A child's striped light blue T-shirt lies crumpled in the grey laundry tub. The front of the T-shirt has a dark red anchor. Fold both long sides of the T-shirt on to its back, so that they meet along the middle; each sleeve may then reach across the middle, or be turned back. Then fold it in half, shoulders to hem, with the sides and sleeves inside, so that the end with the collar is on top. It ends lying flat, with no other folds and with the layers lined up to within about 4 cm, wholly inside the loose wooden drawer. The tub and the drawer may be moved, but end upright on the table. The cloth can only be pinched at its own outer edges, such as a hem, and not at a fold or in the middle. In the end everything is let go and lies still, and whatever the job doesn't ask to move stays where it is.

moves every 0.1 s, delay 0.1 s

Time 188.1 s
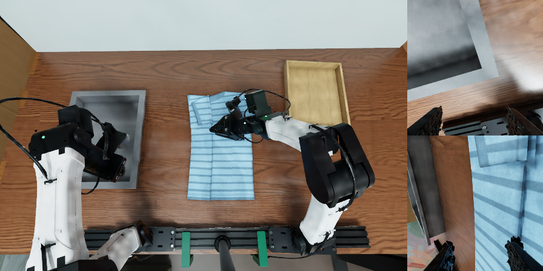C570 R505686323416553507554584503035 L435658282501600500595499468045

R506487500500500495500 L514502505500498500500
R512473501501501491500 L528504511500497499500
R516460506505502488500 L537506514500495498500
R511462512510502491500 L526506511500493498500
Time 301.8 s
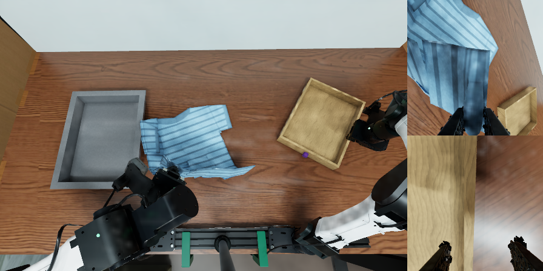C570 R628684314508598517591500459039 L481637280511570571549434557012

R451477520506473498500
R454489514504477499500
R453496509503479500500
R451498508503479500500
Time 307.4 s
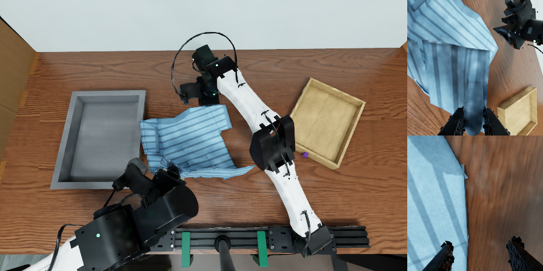C570 R495687356471594515483479596036 L481637280511570571549434557012

R498504497
R501502500
hold
hold
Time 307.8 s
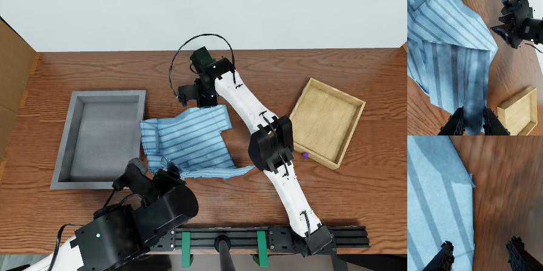C570 R494688355470594514482480596036 L481637280511570571549434557012

R500509499500502500500
R499517498
R500516495499503499500
R500508496
R499504499
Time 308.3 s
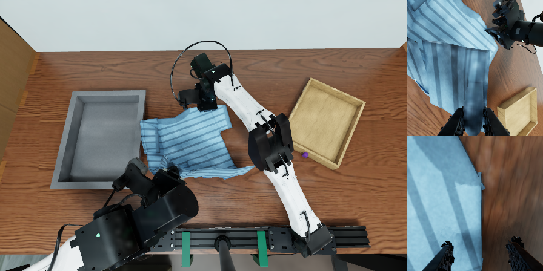C570 R494695355471595512482482597036 L481637280511570571549434557012

hold
R501501498
R501502498
R501505498
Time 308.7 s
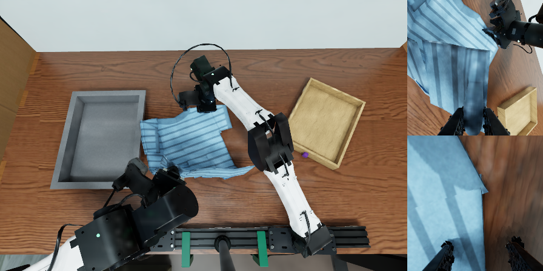C570 R494697355470595513483481597036 L481637280511570571549434557012

R502505498
R503508496
R503510495
R504513494
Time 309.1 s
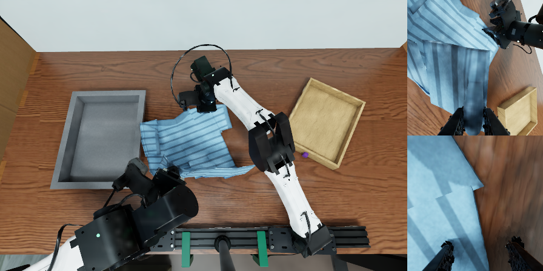C570 R493697355469594515483480596036 L481637280511570571549434557012

R505515493
R505515493498502498500
R505515493498502498500
R505515493497502497464
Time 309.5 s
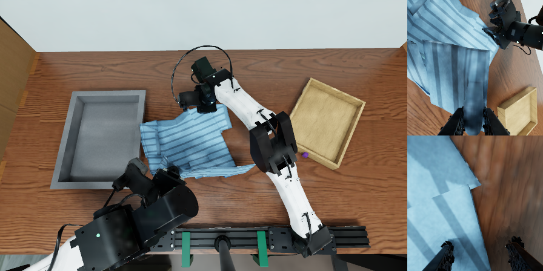C570 R493697355468593516483478596036 L481637280511570571549434557012

R505515493497502497464
R506515493497502497488
R506513493497502497488
R506513493497501497488
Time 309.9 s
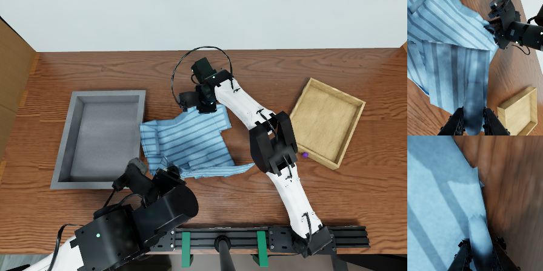C570 R493697355468593517483477596012 L481637280511570571549434557012

R506513493497501497490
R506513493497501497490
R506513493497501497490
R506513493497501497490
R506513493497501497490
R506513493497501497490
R506513493497501497490
R506513493497501497490
R506513493497501497490
R510500495497503497490 L499502499501501498490
R514487497497504497490 L499503498503501497490
R521476503498506497490 L498508497503502496490
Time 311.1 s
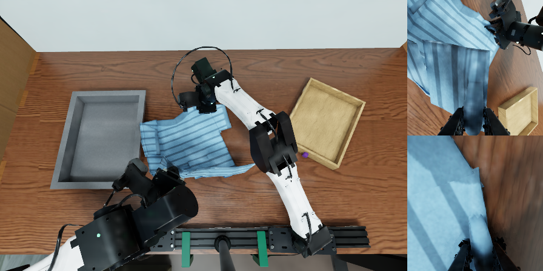C570 R493697354468594515483479596012 L481638280511570571549434557012

R525466513500508499490 L499510496502501495490
R532465526504511500490 L497521495500501495490
R539469536507515502490 L498529494499501494490
R538477530505514501490 L498526494498501495490
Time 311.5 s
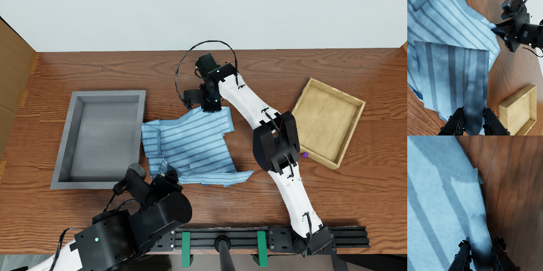C570 R500694354472595511488485598012 L480644278515568571547432556012

R539478529505514500490 L499528494498501494490
R539478529506514500490 L500530494498501493490
R534477527507513500490 L498527494497500494490
R538478529508514500490 L498529493497500494490
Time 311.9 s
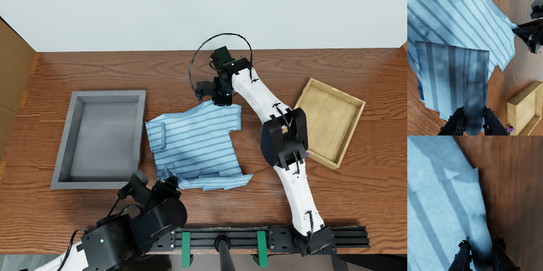C570 R511694360474595514500485599012 L479655276519569569546431556012

R541478531510514499490 L499531494497500493490
R537479526509513499490 L498528495498500494490
R537482521507511498490 L499527495498500494490
R532481520506509499490 L499526495498500493490
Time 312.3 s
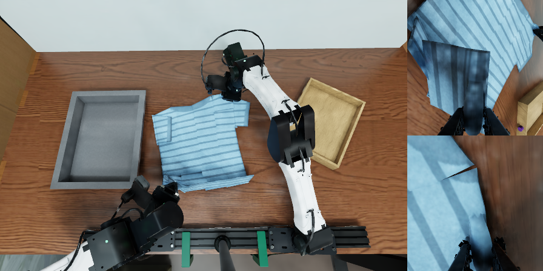C570 R520695367476595520511482598012 L478665274523570567544431558012

R529482520506507499490 L499526495498499494490
R523482518506506499490 L500517497498499495490
R520485517506505499490 L501513498498499495490
R516487516506504499490 L502511499499500495490
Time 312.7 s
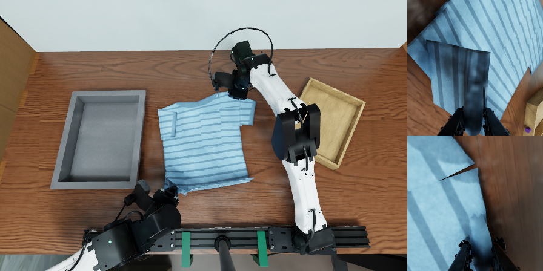C570 R526695369477595522515482597012 L477673272525571566542431559012

R516489516506503499490 L502511499499500495490
R516491516506503499490 L502509499499500496490
R516493515505503499490 L502508499500500497490
R516494513505502499490 L502507499500500497490
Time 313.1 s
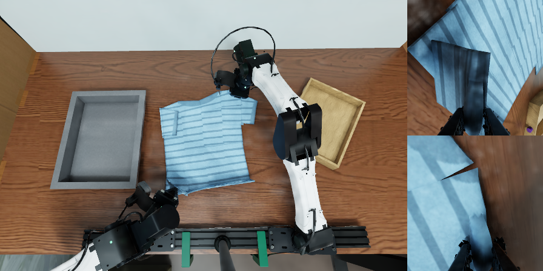C570 R527695371477594523517480597012 L477677271526572565540431560012

R515496513504502498490 L502507499500500496490
R515498511503502498490 L502506500500500496490
R514498510503502498490 L503504500500500496490
R514496510503502498490 L502501500500500497490
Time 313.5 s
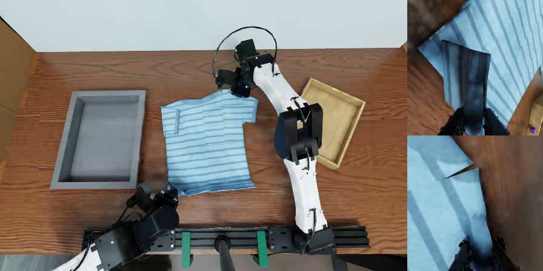C570 R528695372477594524517479596012 L476680271527572564539431560012

R513494510504502499490 L502499501
R512494510504502499490 L502499501
R512494509503502499490 L502499501
R512495507502502498490 L502499501
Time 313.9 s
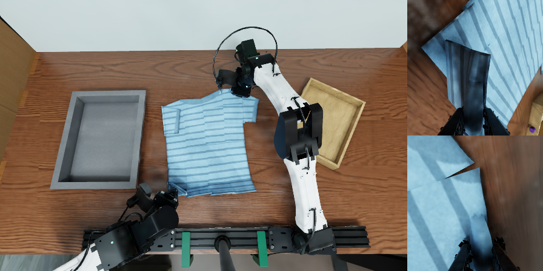C570 R529696373477594525517478596012 L476681271528572564539431561012

R510494507502502499490 L502499501
R507494506502501499490
R503495504
R500497502
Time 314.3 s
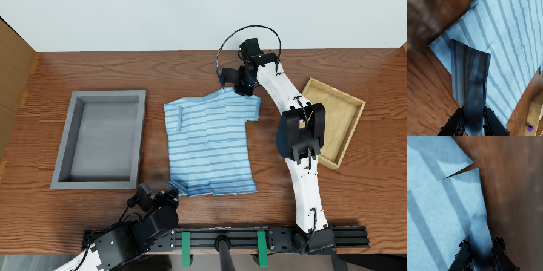C570 R532695374478594527518477596012 L477681271529571564538430560012

hold
hold
hold
hold
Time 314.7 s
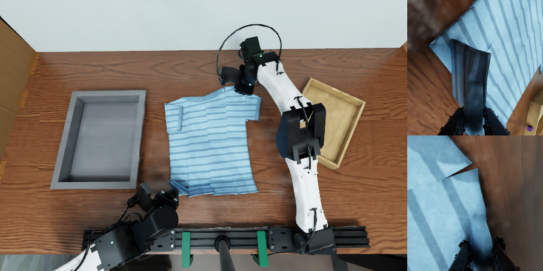C570 R532694375478594527518476595011 L477680271529571564538430560012

hold
R499501499500500500525 L500500500500500500530
R499501499500500500525 L500500500500500500530
R499501499500500500517 L500500500500500500520
hold
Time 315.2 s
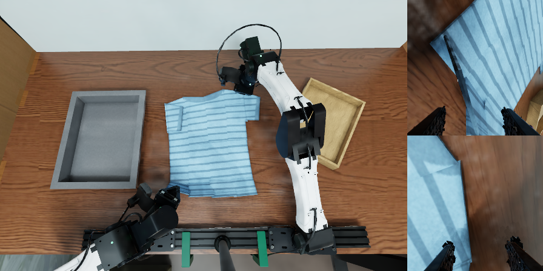C570 R532694375478594528518476595035 L477680271529571564538430560040

hold
hold
R500491498498508500500 L498481499498506504500
R500481497495515500500 L496463497496513507500
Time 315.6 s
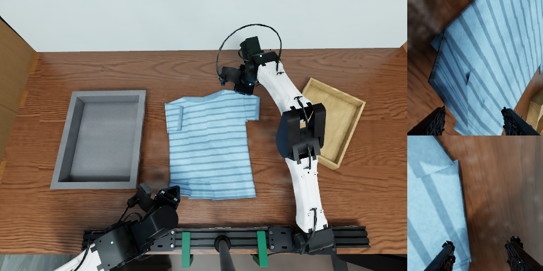C570 R532694375479594527519476595035 L477680271529571564538430561040

R501472497496520501505 L499459512496519509500
R499469501500522503505 L506468525497525508500
R498477496500520502500 L510485523496527509500
R496473491499519502500 L516491523496532508500
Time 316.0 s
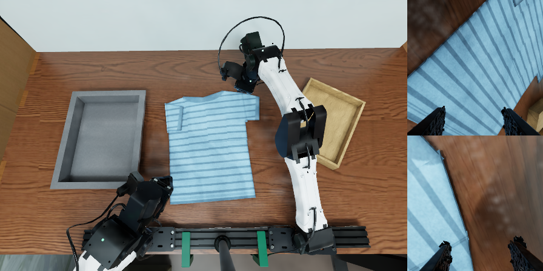C570 R534690373484595525535482592039 L471672278524577559545438564040

R496468486498519502500 L517490530498531506500
R496465485499517502500 L513490532499526506500
R497463485499518502500 L512491534499525506500
R498466481497519502500 L510489539500524506500
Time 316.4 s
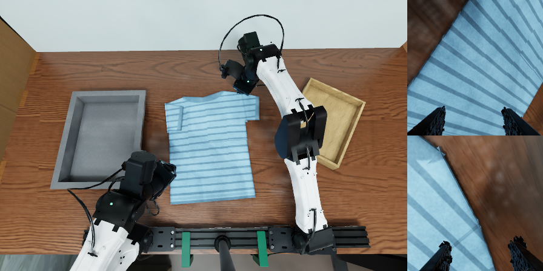C570 R535687369488597523551486585039 L473673287529584546564447556040

R497471482497518501500 L508489539501521505500
R496473482497518501505 L507490541501521505500
R497473481497518501505 L506490543501521506500
R497471483498517501500 L506490542501519506500
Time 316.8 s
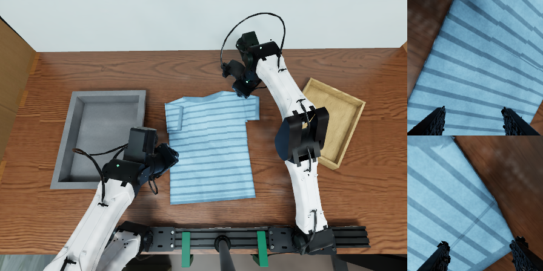C570 R535684363492598516565493576042 L474674298530589535577456546040

R498470482498517501500 L505493541500519506500
R498471481498518500500 L504494542499519507500
R497472482499517500500 L503495540499518506500
R497473480499518500500 L503497541499518506500
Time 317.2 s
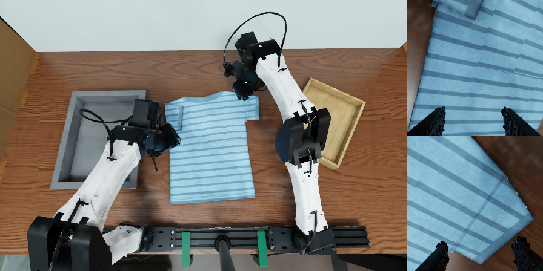C570 R536681357495599511577497564043 L474673311529592526587463533040

R498474478498519501500 L502498543499518507500
R498475479498518501500 L502498541499517506500
R499475478498518501500 L501504540499517507500
R498476477498518501500 L500508538499517508500
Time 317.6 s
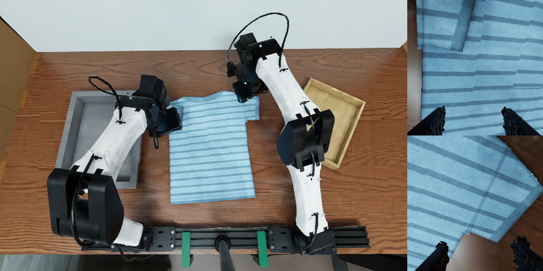C570 R536678352497600506587499550043 L475674324527595517593469520040

R498477478498517500500 L500512536499516508500
R497479484500512501500 L499508524500512506500
R497480486500510501500 L499508519500510505500
R497481486500509501500 L500508517500509505500
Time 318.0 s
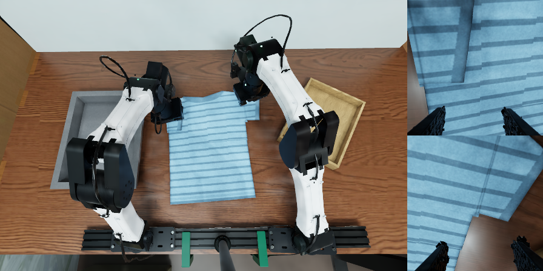C570 R537676347499600503593500536043 L475678333523597512597476508040

R497481487500509501500 L500510517499508505500
R496481487500508501500 L500511513498507504500
R496481488501506501500 L501508512499507503500
R496482489501505501500 L502506511500506503500
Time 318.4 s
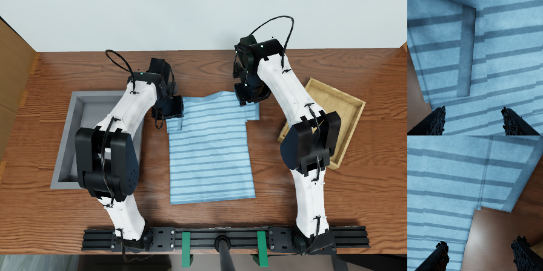C570 R537675345500600501596500529043 L474682337521597509598479501040

R496482489501505501500 L502506510499506503500
R496482489501504501500 L502507510499505503500
R496483488500504501500 L503507510499505503500
R496483490501503501500 L503505508499504502500
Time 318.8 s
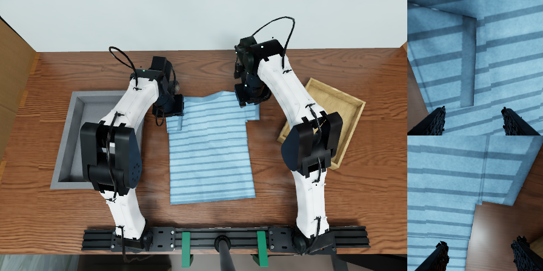C570 R537675343500600500597500524043 L474684339519598508598481497040

R496484492 L503503506500503502500
R496484493 L503501504
R496484493 L503501504
R496484493 L503501504
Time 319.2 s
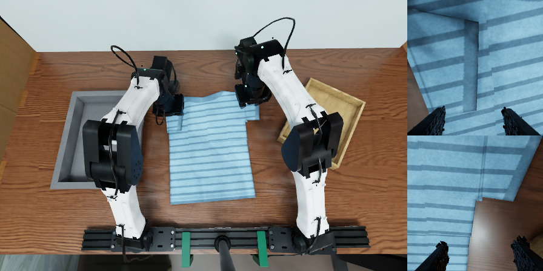C570 R537674342500600499598500522043 L474684340518598507598482496040

R496484493 L504501504
R496486496 L503501503
R498492497 L502501501
R500499498 L502500500
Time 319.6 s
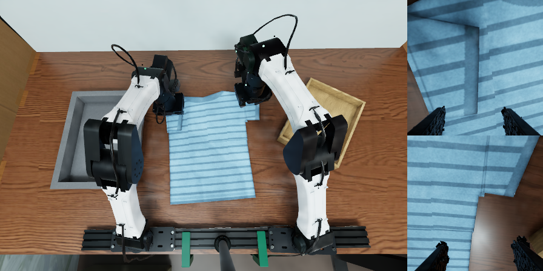C570 R536670341500600502598500522043 L474685341517598507598483495040

R500502499
hold
hold
hold
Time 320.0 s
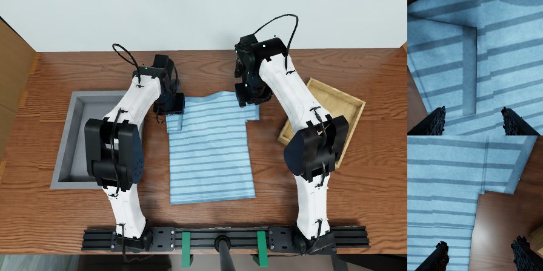C570 R537670341500600502598500522043 L474685341517598507598483495040

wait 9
R500502500
R500503500
R500503499
R500503499
R500503499 L501509500
R500502499 L502518500
R500502499 L502518499
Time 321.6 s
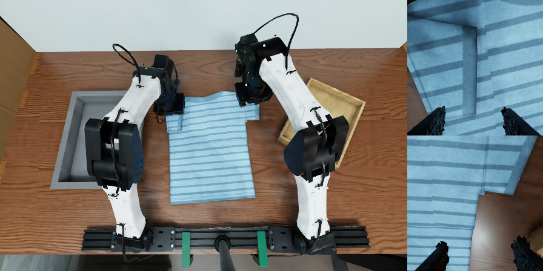C570 R536669341500600502598500522043 L474685341517598508598483494040

R500502500 L500521494
L499522493
L499518493
L499518492497500500500
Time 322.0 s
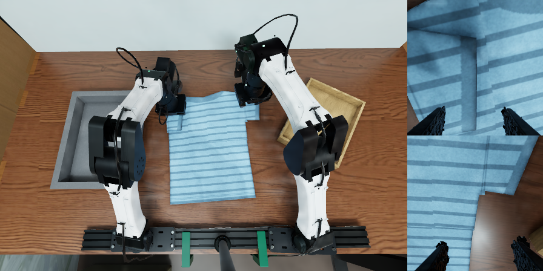C570 R536670341500600502598500522043 L475689342518598509598483494040

L499518492
L499518493
L499516491
L499515491
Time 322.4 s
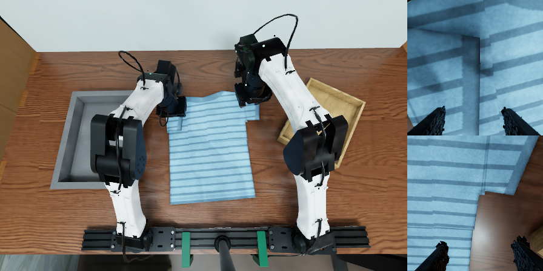C570 R536670341500600501598500522043 L475692342517598508598483494040

L498514490
L498515489
L498514489
L498511491
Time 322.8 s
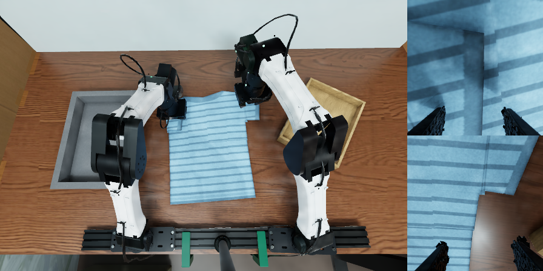C570 R536670341500600501598500522043 L474695341517598508598483494040

L499509492
L498508492498500500460
L498508492498500500460
L501508491498500499485
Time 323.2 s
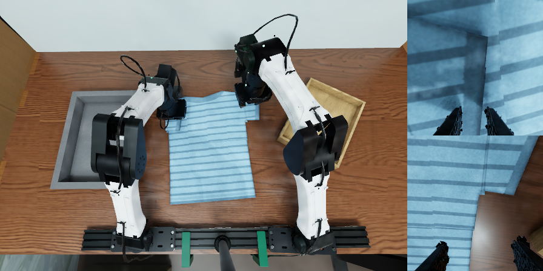C570 R536670341500600501598500522043 L474695341516598508599484494014

L501507492498500499489
L500506492498500499489
L500506492498500499489
L500505492
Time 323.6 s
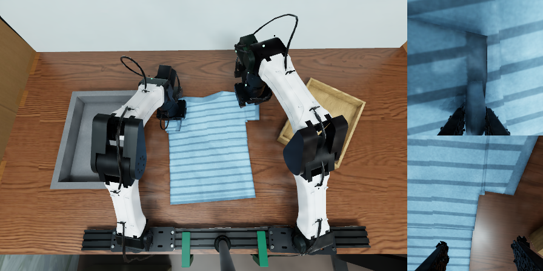C570 R536670341500600501598500522043 L474696341517598509599484494012

L500505492
L500505492497500499490
L500505492497500499490
L501506492
L500506492
L500505492
L500505492
L497487492500498499509
L493468491502497499500
L494450492504495498500
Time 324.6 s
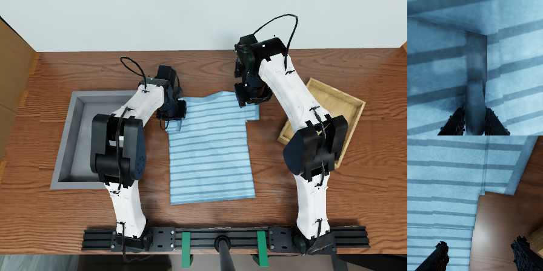C570 R536670341500600501598500522043 L474695340517598508599484494012

L497433500508494498500
L503426506509493496500
L508425510509492494500
L513425512509491492500
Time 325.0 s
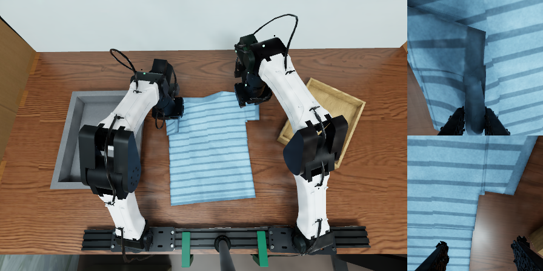C570 R536670341500600501598500522043 L473681336517598508599483497012

L515424511509491491500
L511433509509492485500
L507443507510494480500
L493467501507495477500
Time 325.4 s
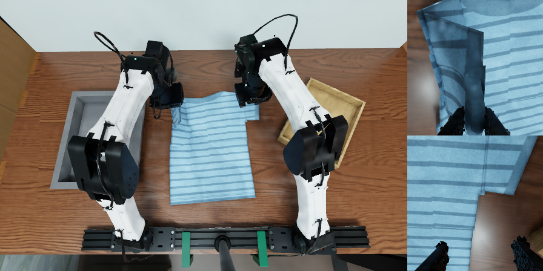C570 R536670341500600501598500522043 L477665339524596514597475503012

L477486500506495476500
L478495496504496481500
L479502493504499481500
L479502495506500480500
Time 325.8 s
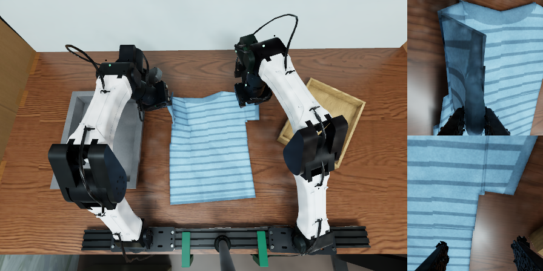C570 R536670341500600501598500522043 L469665339542589519589456510012

L482498495507501482500
L480501496508501480500
L483505497508502478500
L489503497506502482500
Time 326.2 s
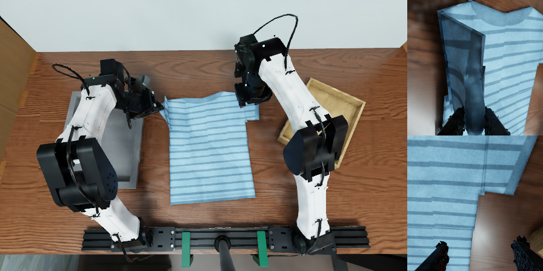C570 R536670341500600501598500522043 L461670338556580523580441510012

L490508499505502483500
L492511499505502484500
L491512499505501485500
L491510499504501487500
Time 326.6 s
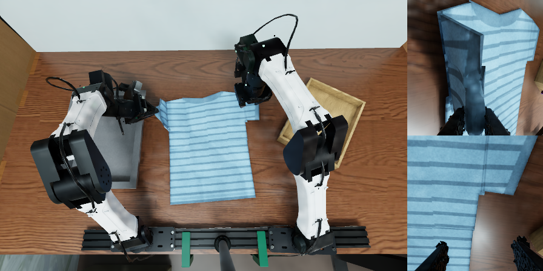C570 R536670341500600501598500522043 L457674337568569525570429508012

L494506499504501490500
L495504500504500493500
L495503500503500495500
L495504500502499496500
